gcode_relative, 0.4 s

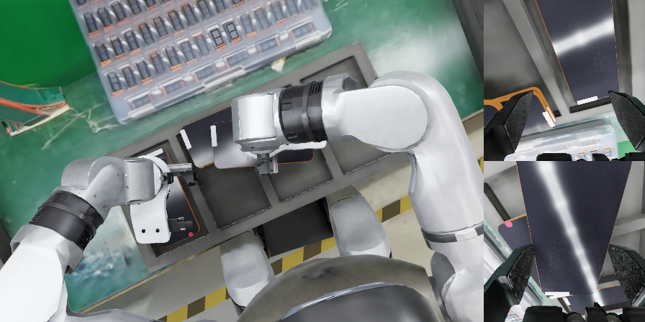R 231 7 75, -2 0 -100, -97 24 2, 74. L 221 175 73, 0 -2 -100, 27 96 -1, 81. Camera 174 20 741, 6 4 -100, -32 -95 -6

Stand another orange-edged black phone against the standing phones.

T1 G91 G1 X0.7 Y12.9 Z-0.4 A-0.1 B0.0 C5.9 S32.7
T2 G91 G1 X-4.7 Y9.6 Z-3.1 A-0.1 B0.1 C5.8 S82.2
